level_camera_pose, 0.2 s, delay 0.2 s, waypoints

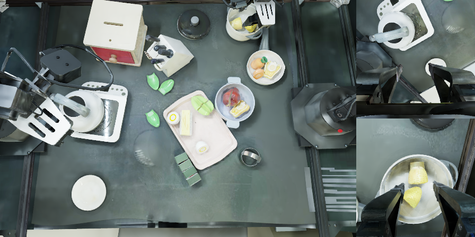R 210 640 460, -30 95 11, -18 -16 97, 40. L -249 465 84, -2 100 -1, 79 1 -61, 42. Camera 708, 1 98 20, 100 -1 0
R553660365470595511482484597040 L438616271498600499579501439042

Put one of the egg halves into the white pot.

R553647362474596507488489599047 L438616271498600500579501439043
